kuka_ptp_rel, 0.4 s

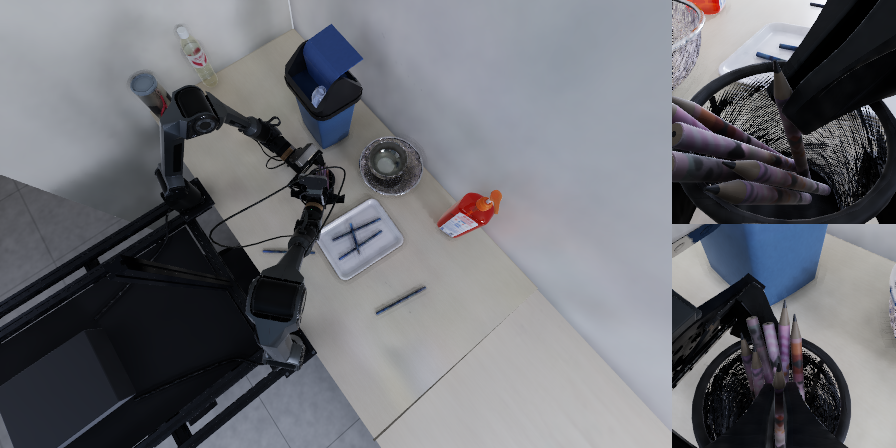R joints 51 110 -56 -4 -21 2, 370 45 107, 61 59 -52, 69 -72 0, 7. L joints -5 122 -57 81 -60 -28, 373 64 67, 23 -88 -41, -97 -26 0, 86. Camera 191 -265 911, 16 21 -97, 79 -61 0

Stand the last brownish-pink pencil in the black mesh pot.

R: PTP_REL {A1 0.09, A2 0.15, A3 -0.16, A4 0.41, A5 0.34, A6 -0.33}
R: GRIP(0.0)
L: GRIP(69.7)
